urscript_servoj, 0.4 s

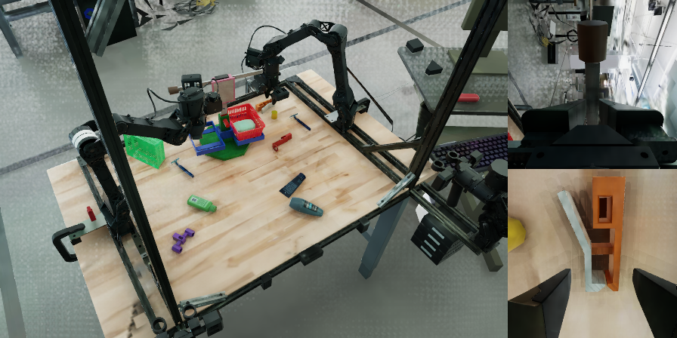R joints -58 107 69 -52 1 -57, 278 -291 35, 0 0 -100, 100 -3 0, 46. L joints 7 89 51 36 -58 90, 190 79 289, 90 -43 0, 0 0 100, 14. Camera -791 462 1036, 57 -36 -74, -53 -85 0
servoj([-1.0072, 1.8648, 1.1975, -0.9061, 0.0099, -0.9920]) # right
rq_move(108) # right
servoj([0.1139, 1.5534, 0.8903, 0.6330, -1.0209, 1.5657]) # left
rq_move(211) # left

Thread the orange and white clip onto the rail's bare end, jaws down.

servoj([-1.0083, 1.8984, 1.1522, -0.8278, 0.0201, -0.9918]) # right
rq_move(253) # right
servoj([0.1202, 1.5433, 0.8819, 0.6324, -1.0137, 1.5638]) # left
rq_move(255) # left
